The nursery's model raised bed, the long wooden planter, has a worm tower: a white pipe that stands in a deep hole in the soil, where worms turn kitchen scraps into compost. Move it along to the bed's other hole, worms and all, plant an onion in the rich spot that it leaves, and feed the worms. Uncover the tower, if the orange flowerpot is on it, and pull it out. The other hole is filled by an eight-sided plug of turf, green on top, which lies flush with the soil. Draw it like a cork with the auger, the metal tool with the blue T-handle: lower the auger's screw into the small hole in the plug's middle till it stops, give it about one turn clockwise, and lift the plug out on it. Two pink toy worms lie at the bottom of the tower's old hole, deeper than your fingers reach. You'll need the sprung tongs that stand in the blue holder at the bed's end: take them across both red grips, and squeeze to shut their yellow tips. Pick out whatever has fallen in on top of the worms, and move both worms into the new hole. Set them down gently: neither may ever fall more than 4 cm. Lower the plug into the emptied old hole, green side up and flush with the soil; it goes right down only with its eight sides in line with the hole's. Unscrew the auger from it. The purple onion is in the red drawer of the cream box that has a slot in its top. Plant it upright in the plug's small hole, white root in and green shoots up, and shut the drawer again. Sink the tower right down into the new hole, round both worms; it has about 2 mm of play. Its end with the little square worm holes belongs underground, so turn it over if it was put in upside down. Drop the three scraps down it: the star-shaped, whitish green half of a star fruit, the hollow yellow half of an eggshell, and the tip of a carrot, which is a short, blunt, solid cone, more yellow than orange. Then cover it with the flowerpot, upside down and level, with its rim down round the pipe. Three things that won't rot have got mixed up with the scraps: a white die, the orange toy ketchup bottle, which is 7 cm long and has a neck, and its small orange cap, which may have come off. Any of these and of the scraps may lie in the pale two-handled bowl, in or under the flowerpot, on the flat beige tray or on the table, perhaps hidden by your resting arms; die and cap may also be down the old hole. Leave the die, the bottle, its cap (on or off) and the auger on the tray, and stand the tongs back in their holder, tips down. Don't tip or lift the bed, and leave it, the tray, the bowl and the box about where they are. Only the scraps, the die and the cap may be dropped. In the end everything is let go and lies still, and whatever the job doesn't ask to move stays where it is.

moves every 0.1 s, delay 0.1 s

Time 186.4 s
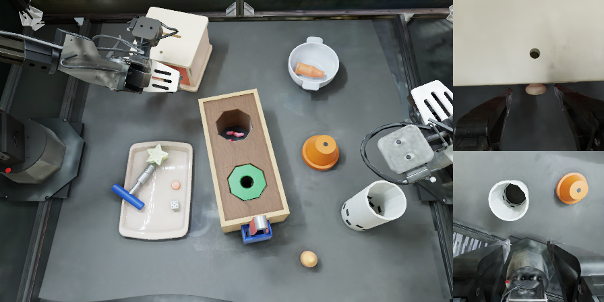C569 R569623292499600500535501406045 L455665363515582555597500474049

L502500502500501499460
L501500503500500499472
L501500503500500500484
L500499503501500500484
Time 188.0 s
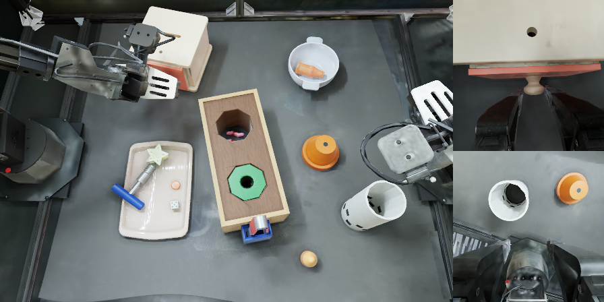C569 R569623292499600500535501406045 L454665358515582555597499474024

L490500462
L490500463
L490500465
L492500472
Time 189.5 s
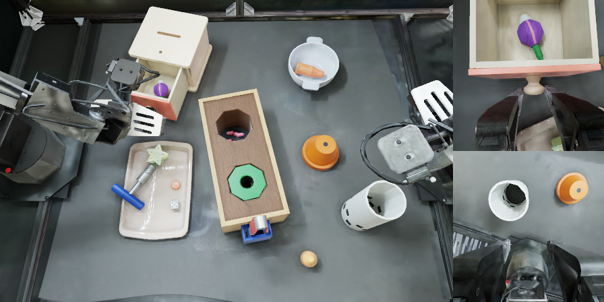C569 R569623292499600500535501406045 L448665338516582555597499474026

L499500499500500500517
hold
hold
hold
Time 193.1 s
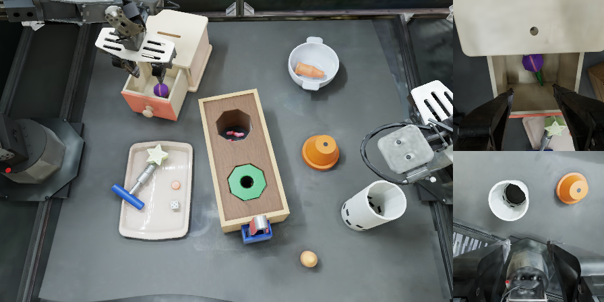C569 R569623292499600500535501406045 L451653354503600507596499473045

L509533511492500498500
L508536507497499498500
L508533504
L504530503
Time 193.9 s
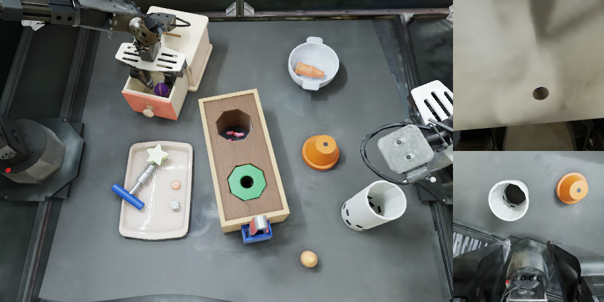C569 R569623292499600500535501406045 L454669357505600499596495473043

L500504501
L500504501
L501503501
L500504501
L500504501
L500503502
L500503502
L500503501
L501503501
L501503501
L500503502
L500503501500500499475
L500504501500500500475
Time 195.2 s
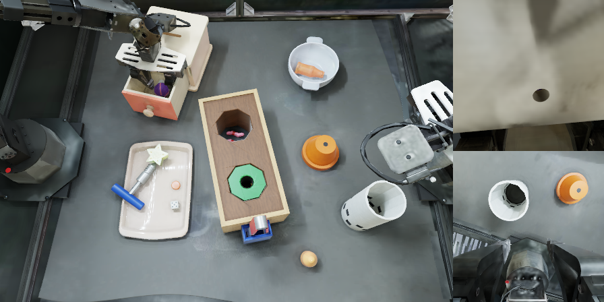C569 R569623292499600500535501406045 L454669357504600499596495473040

L501501502500500499482
L501501502500500499482
L501501502500500499482
L500500500500500500490
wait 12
L501500500500500500514
L500501500500500500505
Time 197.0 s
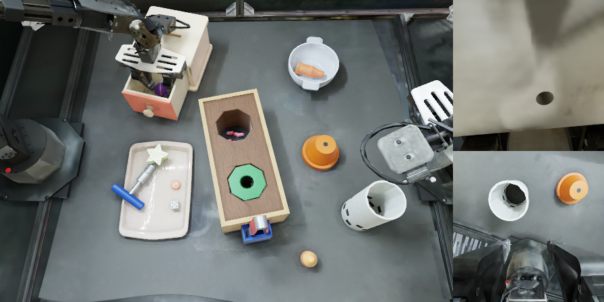C569 R569623292499600500535501406045 L454670357504600498596496473037

hold
hold
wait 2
L501503501
L500507500
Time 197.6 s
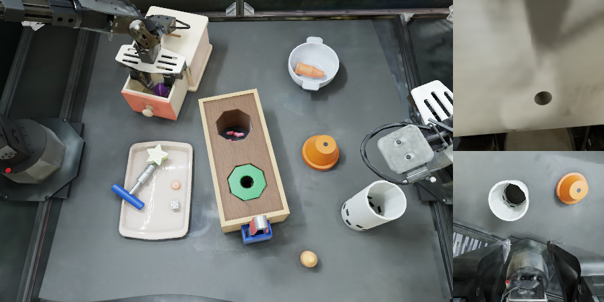C569 R569623292499600500535501406045 L454670357504600498596496473041

L500505500
L500503500
hold
hold
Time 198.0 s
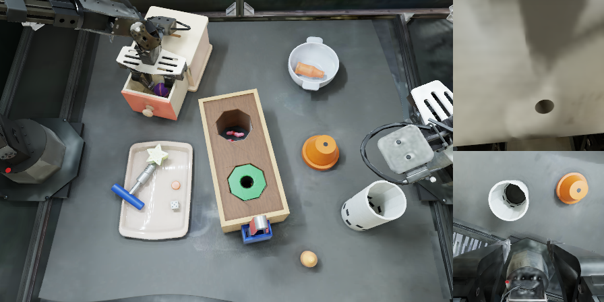C569 R569623292499600500535501406045 L454671357505600499596495473040

L500501499500500500478
L500501500500500500478
L500501500500500500482
L499501500500500500482
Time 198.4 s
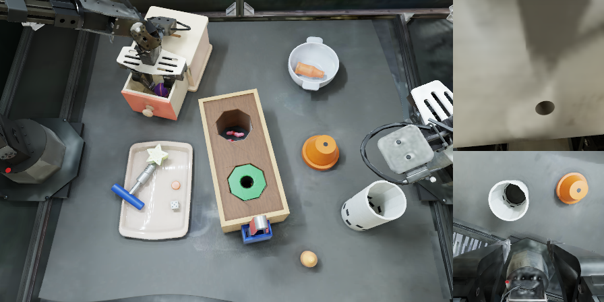C569 R569623292499600500535501406045 L454671357504600499596495473036

L499501500499500500482
L500500500
L500500500
hold
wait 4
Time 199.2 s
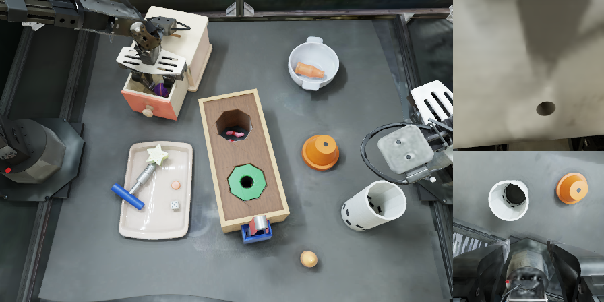C569 R569623292499600500535501406045 L454671357505600498596495474036

hold
hold
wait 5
R493497505504504504490 L500489501
R485494510507507509490 L500478502
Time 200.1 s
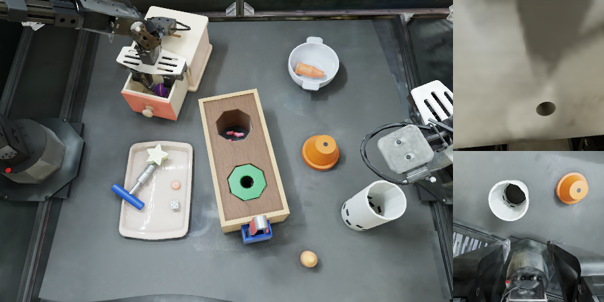C569 R569623293498600501534501406043 L454671357504600497596495474036

R470488517512513520494 L503461503
R458482523515518528500 L504448504502500498490
R449477527515520536500 L505442502503501498490
R445474530513520541500 L505439501503501497490
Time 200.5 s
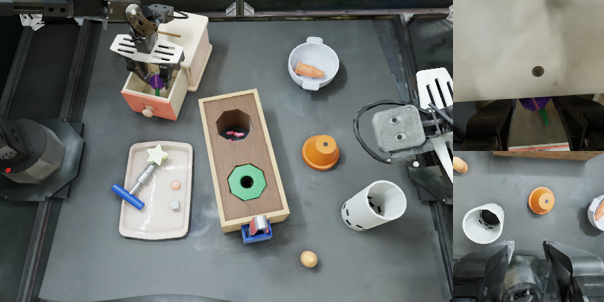C569 R559620300477596519512522403035 L453660357502600496596497473036

R443473533510518545500 L520445492503494494490
R442474534508516546500 L534452485504487491490
R443475534506512543500 L554457475503479487490
R444474534505508539500 L566456468502474483490
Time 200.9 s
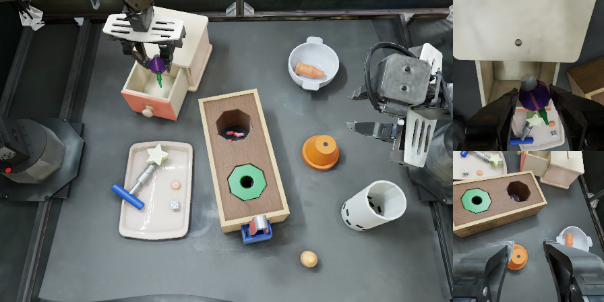C569 R539611311439569539474528408035 L460644355508600500599492486036

R456480528504505528500 L573456465499471481490
R469487520504502519500 L574458465496470480490
R484494511503501509500 L573460465492469481490
R493498505502500504500 L573459464489468480490
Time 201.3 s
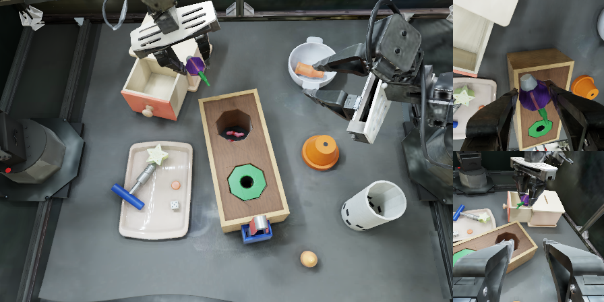C569 R526604320423544546459520411035 L483631344528596503593472525036

R498501502 L568461466487470481490
R499500502 L562464468487474482490
R500501502 L546471476489481487490
R500501502 L533477481492488490490
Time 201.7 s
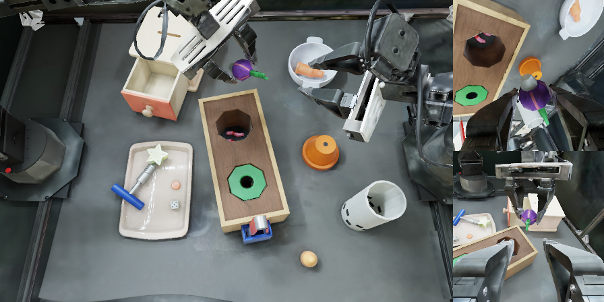C569 R525604320422542546459520411035 L505621334545589502569464562036

R500501503 L518483487496495494490
R500501502 L508489491499498496490
R500500503 L504490493
L503490494
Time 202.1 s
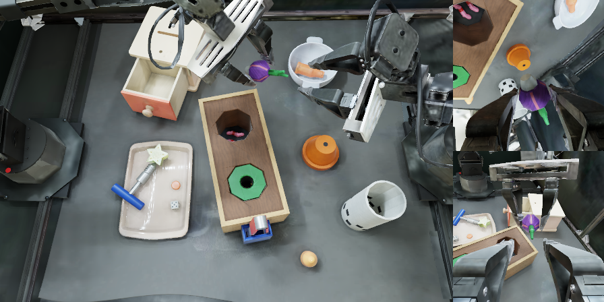C569 R525604320422542546459520411035 L511618332549587501562464570036

R500501502 L502490494
R500501502 L502490494
L502491493
R500500502 L502490494
R500501502 L502491494
R500500503 L501491495
R500501502 L501491496
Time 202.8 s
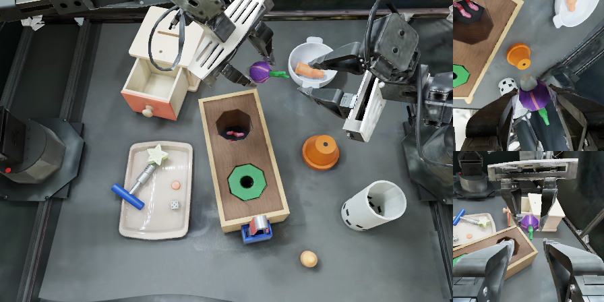C569 R525604320422542546459520411035 L511618331549587501562464570036

R500500502 L502491496
R500501502 L501492496
R500501503 L501492496
R500500502 L501492496
R500501502 L501491496
R500501502 L501492496
L501491496
R500500502 L501491496
R500501502 L501492496
R500500502 L501491496
R500500502 L501492496
R500502502 L501492496
R500500502 L501491495
L501491496
L501491496
R495507506500499501500 L501491496
R490513511499499502500 L501491496
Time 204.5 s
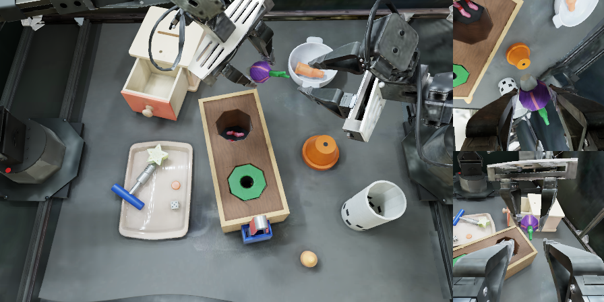C569 R524604320422542546459520411035 L511618331550587501562463570036

R484515514 L501491496
R480515514500499501500 L501492497
R479513512 L501492498
R481511512 L500494498
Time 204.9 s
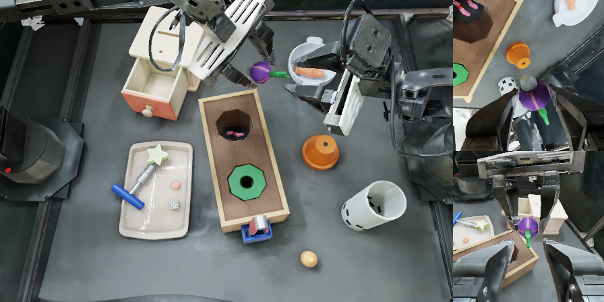C569 R519609325420541545459518411035 L511618331550587501562463570036

R488506507 L500492499
R494500503 L500494498
R497496500 L500493497
R498495500 L500494498
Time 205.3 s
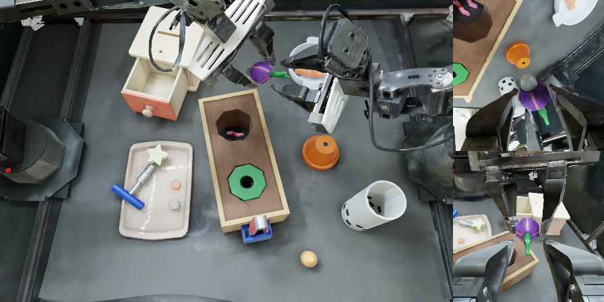C569 R516613327421542544460519410035 L511618330550587501562463570036

R498495500 L500494499
R498495501 L500493499
R498495501 L500493499
R498495500 L500493499
R498496500 L500492499
R498495501 L499495499
R498495500 L500496499
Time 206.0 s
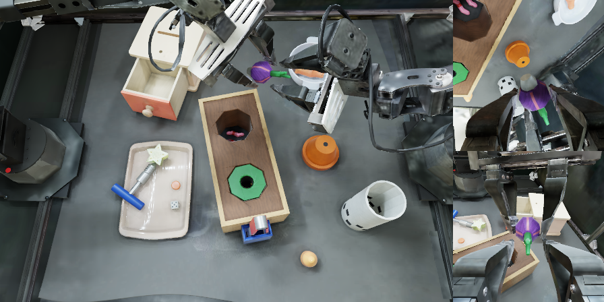C569 R516613327421542544460519410035 L511617330550586501562463570036

R498494501 L500497500
R498494500 L500497499
R498495500 L500497499
R498494501 L500498500
R499494501 L500497500
R498494500
R498494500 L500498499
R498495500
R498494501
R499494501
R499495501
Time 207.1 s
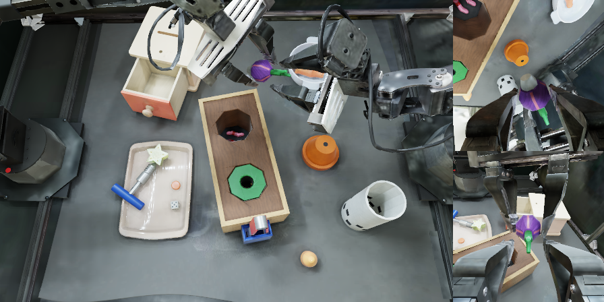C569 R515613327421542544460519410035 L511616330551586502561462569036

R498494500
R499494501
R499496501
R499495500
R498495500
R498494501
R499494501
R498494500
R499490500499501502486
R499487498499500502486
R499486498500500502492
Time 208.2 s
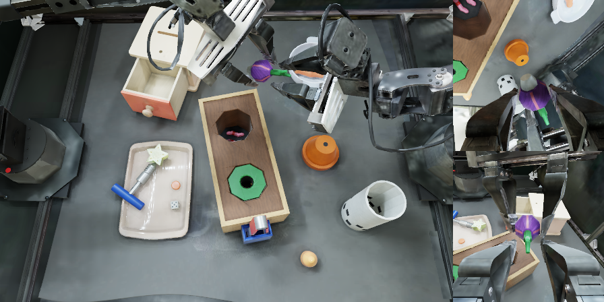C569 R515613327421542544460519410025 L511616330551586501561462569036

R499488499
R499490499
R499490498
R499490498
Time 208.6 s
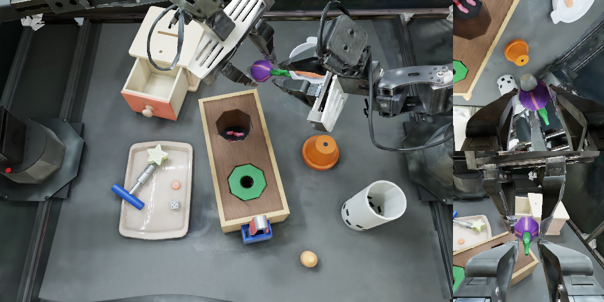C569 R515612327421542545459519411021 L511616330551586501561462569036

R499491498
R499490498
R499490498
R499490498
R499490499
R499491498
R499491498
R499491498
R499491498
R499488499
R500485499
R499487498
R500488498
R499490498
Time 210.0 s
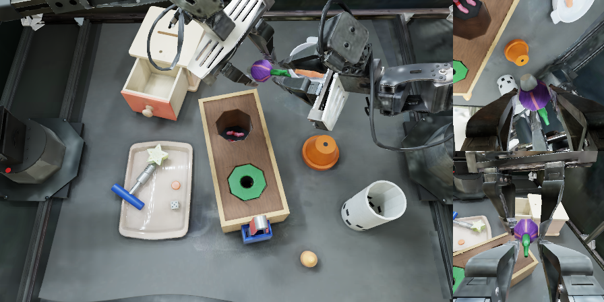C569 R515611327421542545460519411021 L511616330551586501561462569036

R499490499
R499490498
R499490498
R499490498
R499491498
R499490498
R500493498
R500494499
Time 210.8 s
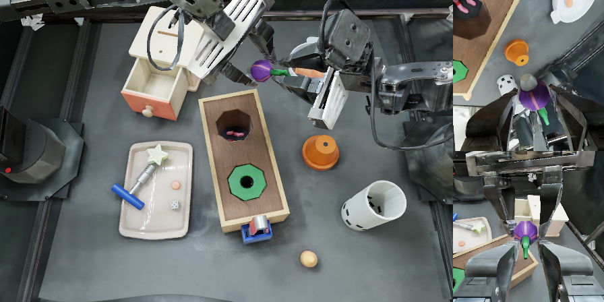C569 R515610327421542545459519411021 L511616330551586501561462569036

R500493498
R500494498
R499494498
R499495498
R499495498
R500495498
R499495498
R500495498
R499495498
R500495499
R499495498
R500495497500499501480
R499494498500499501480
R500495499500500501492
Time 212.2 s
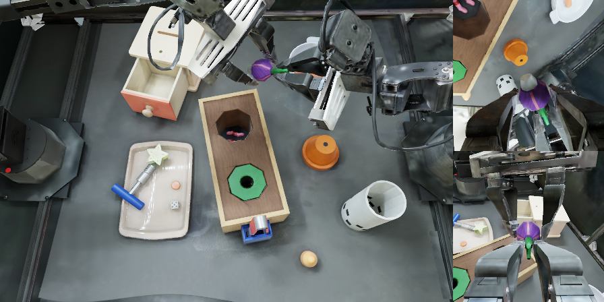C569 R515609327420542544460518410009 L512616330552586502561462570036

R500495501500500501493
R500495501500500501493 L499502500
R500495501
R500495500
R500495501
R500494501
R500494500
R500495500
R500495501
R500495501
R500495501
R500495501
R500496501
R500496501
R500495501
R500496501
R500495501
R500496501
R500496501 L499500500500500500516
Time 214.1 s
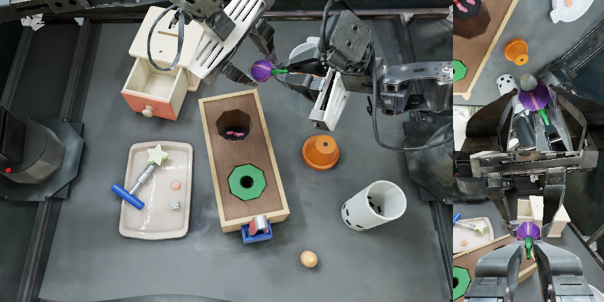C569 R515609327420542544460518410008 L512616330552586501561462570036

R500496501 L500500500500500500516
R500496501 L500500500500500500512
R500497501
R500497501
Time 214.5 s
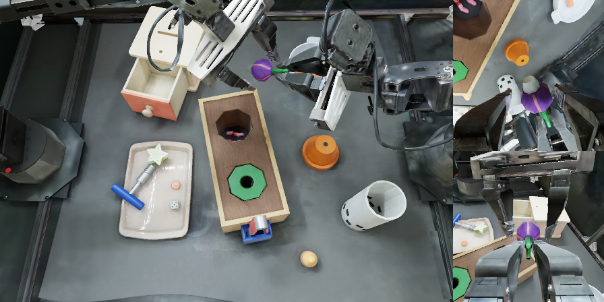C569 R515609327420541544460518410008 L511616330551586501561462570051

R500497501
R500497502
R500498501
R500497502 L500498501
R499497501 L494489500
R499498501 L488478500
R500498501 L480471498502505501500
R500498501 L475468496503509501500
